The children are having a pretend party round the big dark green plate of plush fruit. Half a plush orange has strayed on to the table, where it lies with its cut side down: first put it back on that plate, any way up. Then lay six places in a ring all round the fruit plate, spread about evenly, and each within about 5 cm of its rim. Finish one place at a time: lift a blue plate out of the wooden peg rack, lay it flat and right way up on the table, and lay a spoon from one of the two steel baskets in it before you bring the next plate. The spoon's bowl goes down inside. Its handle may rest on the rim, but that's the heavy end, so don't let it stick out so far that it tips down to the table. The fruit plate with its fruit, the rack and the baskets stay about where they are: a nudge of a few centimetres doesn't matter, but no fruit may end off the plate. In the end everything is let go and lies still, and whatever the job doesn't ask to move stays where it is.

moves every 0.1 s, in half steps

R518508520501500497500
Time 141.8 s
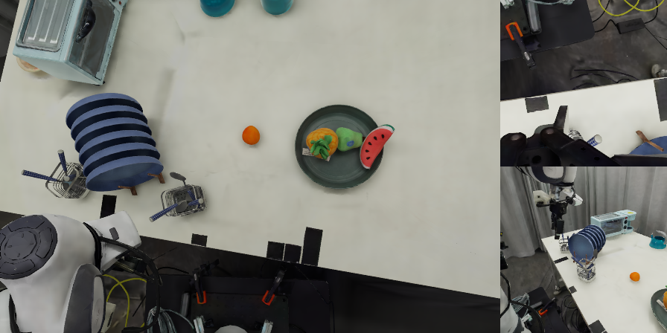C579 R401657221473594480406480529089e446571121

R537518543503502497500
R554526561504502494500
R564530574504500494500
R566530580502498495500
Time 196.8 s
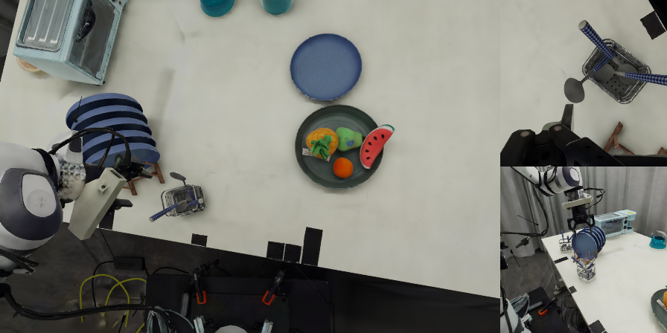C579 R409668260529596494437514424081e437569159

hold
hold
hold
hold
R507512497497490497466
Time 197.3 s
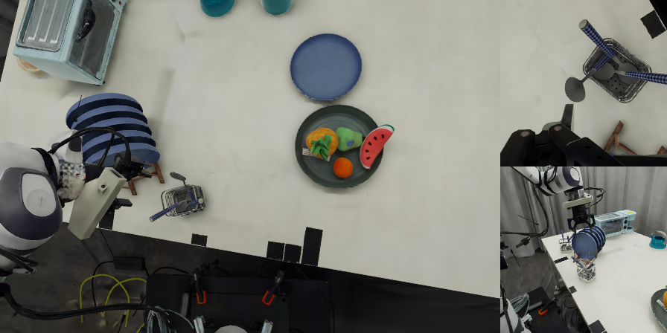C579 R409668260528596494437514424079e437569159

R515520493493482494466
R528532490488468492469
R541542484485458487480
R556558479485454485490
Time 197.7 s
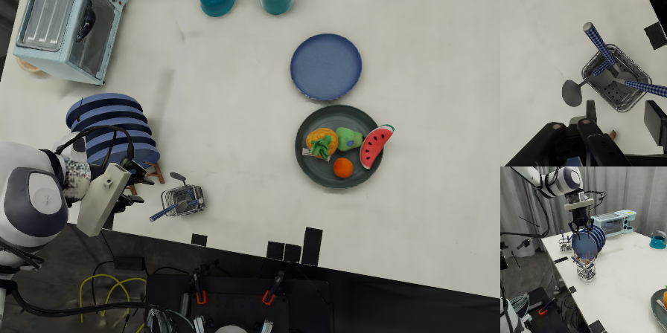C579 R411672258532595492447510416046e438570160

R565570473486454484500
R560566478490460487500
R556558477491456489500
R551550482488452488500
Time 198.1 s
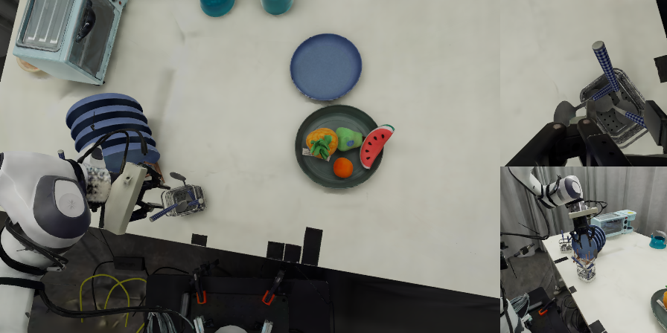C579 R418681255538592491464506407046e438570161

R544540485487448486500
R540534487487446486500
R534532489485444487500
R534534489485444487500
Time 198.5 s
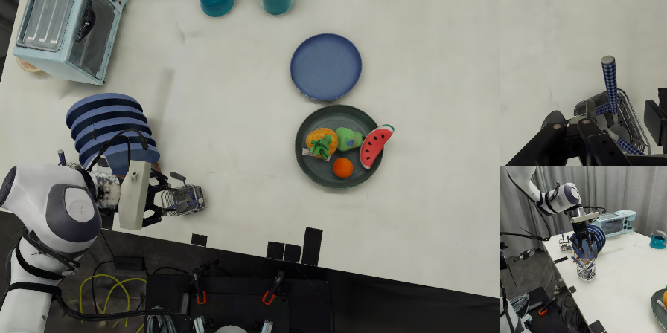C579 R423686253545589494487500401046e438570161

R540546491489456490500
R542556492492466493500
R541558495495476494500
R540554495496480495500
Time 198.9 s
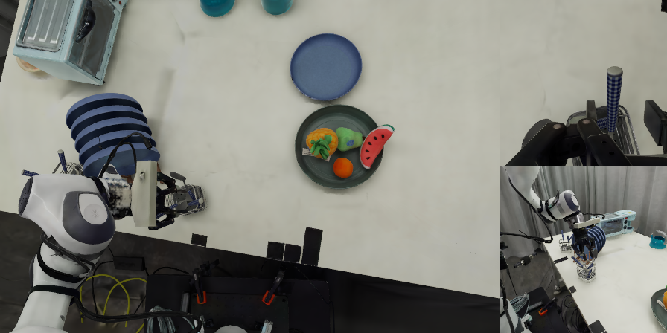C579 R427693252549587497501496400046e438570163

R534544498497484497500
R529536500497488499500
R525528502499490498500
R522524501500490500500
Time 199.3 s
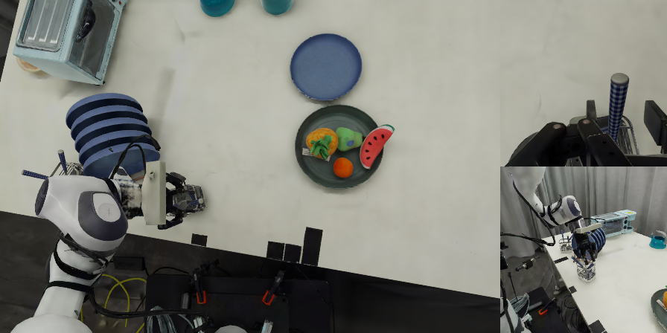C579 R430697252550587497503495400046e439571166

R522524501500492500500
R522524499502492499500
R522524499502492499500
R519520498502494499500
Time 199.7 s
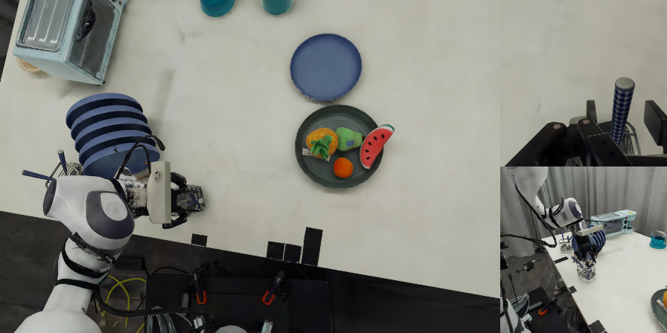C579 R432700252550587497505494400046e440571167

R516516497502494499483
R513510499502494499483
R511508500502494499487
R511506500
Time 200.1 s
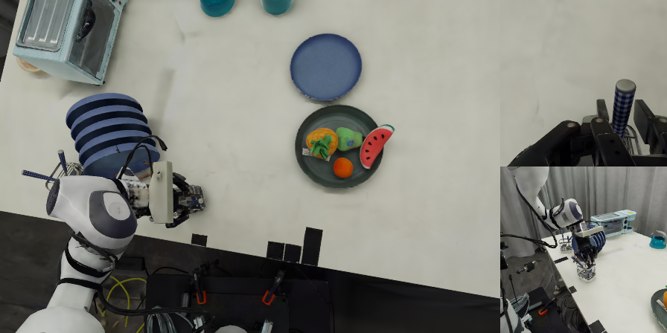C579 R432701252550587497505494400029e440571167

R511506500
R510506498
R507502497
R503500497
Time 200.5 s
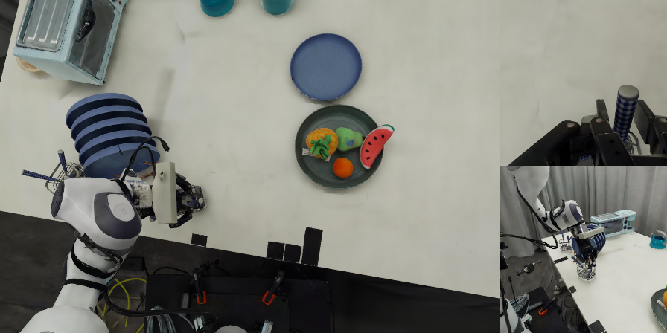C579 R434702252550587498506495400030e440571167

R499496498
R497494499
R499494498
R502494499502500499471
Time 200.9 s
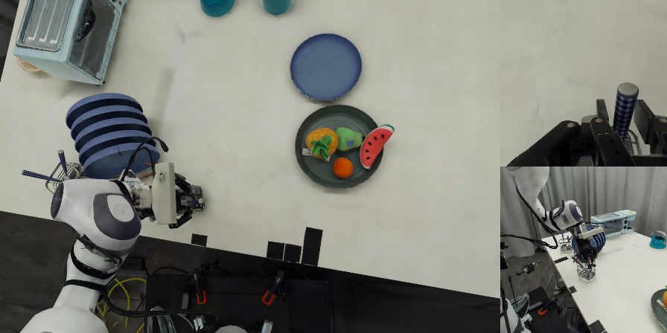C579 R433702252550587499507495400028e440571167

R502494499502500499471
R502496499500500500474
R502498499500500500485
R502500499500500500486
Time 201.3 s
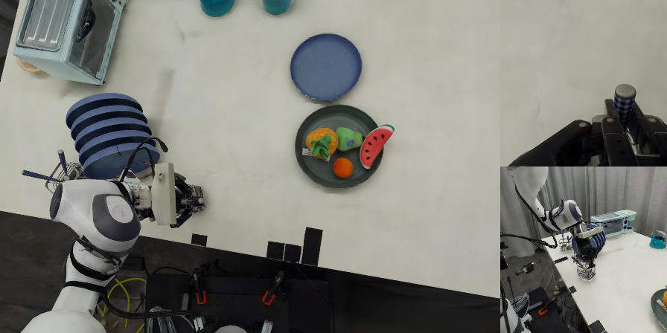C579 R434701252550587500507495400015e440571166

R500500500500500500486
R500500500500500500486
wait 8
R514480498
R531458497
R543430494
R550410489
R541388484
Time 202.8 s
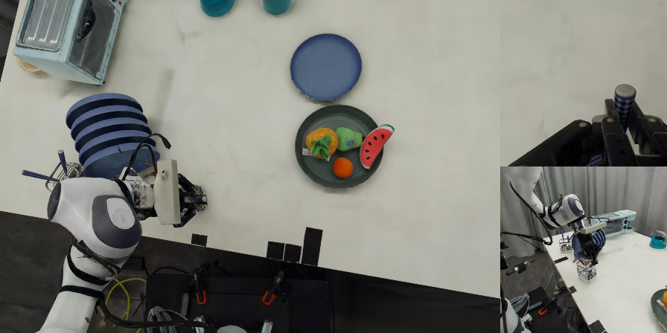C579 R439693253550587501508496400015e439569159

R530374480
R521366479
R516364482
R534376498501516506490
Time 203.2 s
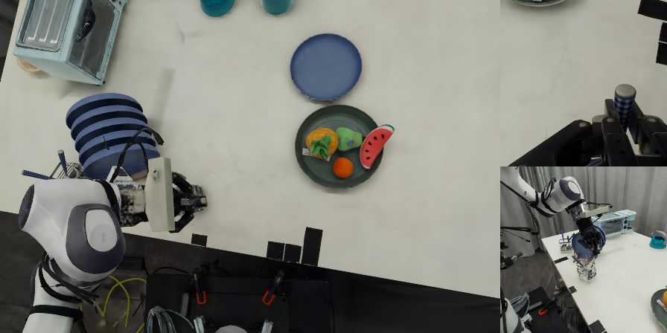C579 R444674252551586502507498400015e437568145

R550390513506528513490
R564424531507536516490
R573450542508542518490
R558476537504536518490
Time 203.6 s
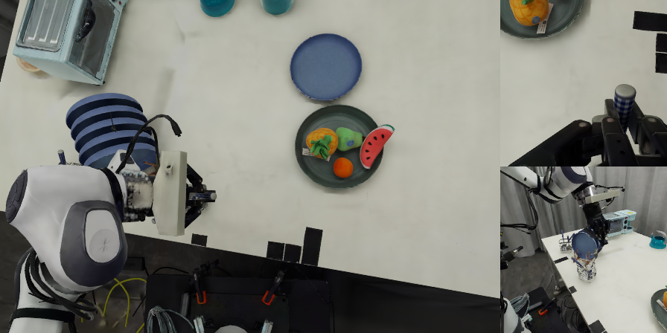C579 R455661255547588501492505400015e437568140

R555490545504538518490
R550498554506540519490
R542504554506536517490
R546510563508538518490
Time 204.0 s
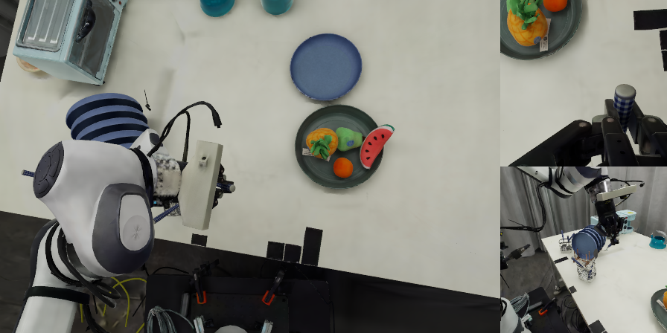C579 R464659260541591498476509403015e440568145

R548516573510540517490
R543518573510538517490
R546526578510538517490
R548532584511540519490
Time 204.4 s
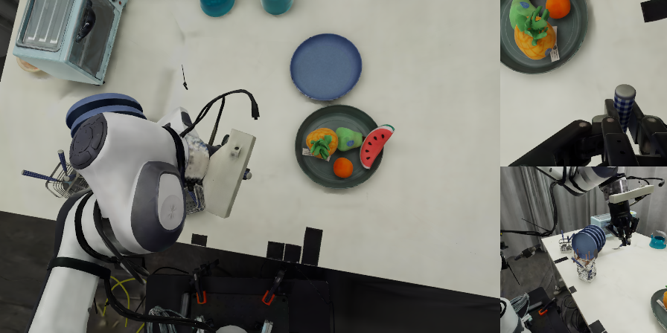C579 R473660267535594498460513409015e443568153

R546534583510538517490
R547540586508538518490
R549544590508538518490
R549548594510540517490
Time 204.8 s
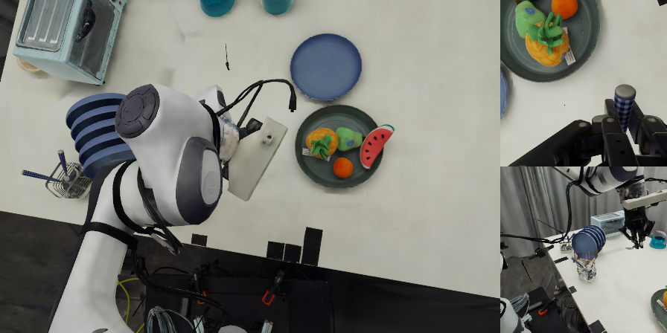C579 R481664277529596499445515418015e448570162

R533540575507530515490
R533544575507530515490
R535546579507532515490
R541550587509536516490
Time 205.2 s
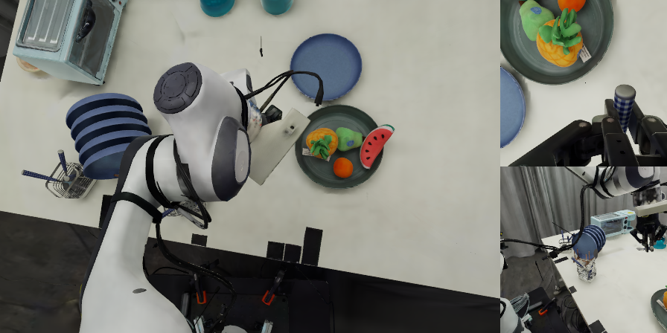C579 R487668285524597500434516427015e453572171

R535546574507530515490
R539550577507530515490
R540554581508532514490
R545558587509536516490
